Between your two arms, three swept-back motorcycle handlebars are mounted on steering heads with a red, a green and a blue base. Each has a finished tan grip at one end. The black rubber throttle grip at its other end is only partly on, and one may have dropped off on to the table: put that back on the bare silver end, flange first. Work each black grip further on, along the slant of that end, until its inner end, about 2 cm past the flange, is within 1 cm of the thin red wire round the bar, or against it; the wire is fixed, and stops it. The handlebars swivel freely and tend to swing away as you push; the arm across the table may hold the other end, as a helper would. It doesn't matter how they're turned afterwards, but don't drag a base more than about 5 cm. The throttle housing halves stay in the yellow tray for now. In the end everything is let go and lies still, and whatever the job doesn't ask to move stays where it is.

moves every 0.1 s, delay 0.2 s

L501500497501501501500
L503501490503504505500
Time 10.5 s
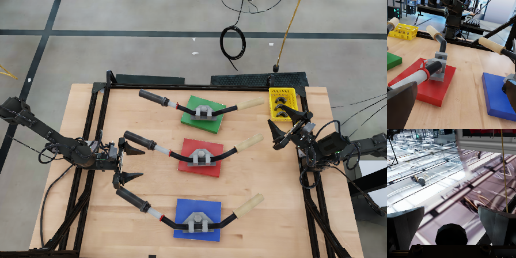C567 R570699352433478571429492430080 L455721313599515502505480402080

L505501481507509509500
L506503473510513514500
L505504466512516517500
L502505462512518520500
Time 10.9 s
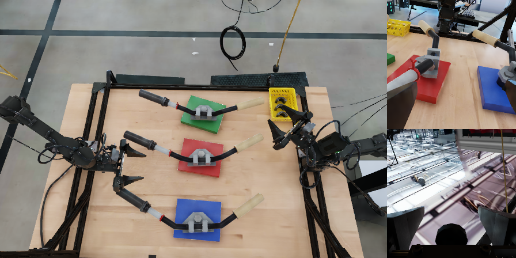C567 R570699352433478571429492430080 L456721308597523495498486401080

L498507461512520522500
L493508462512521522500
L490507465511519521500
L488506470509517519500
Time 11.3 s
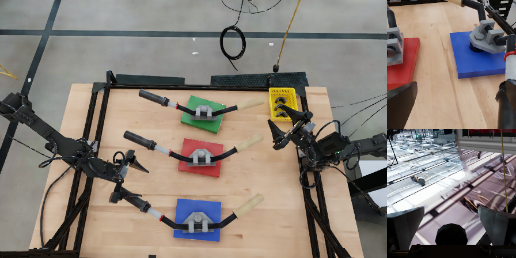C567 R570699352433478570429492430080 L456724293583552478475499403080

L488505476507514517500
L489504482505511513500
L493502490503507508500
L497501497502503504500
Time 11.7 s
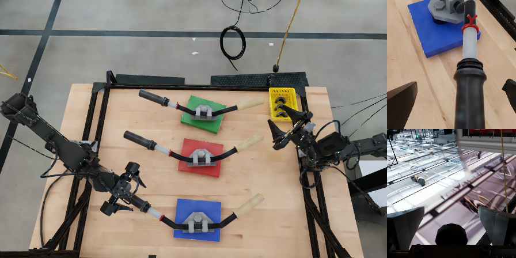C567 R570699352433478570429492430080 L451726282560573469454501411080

hold
hold
hold
hold
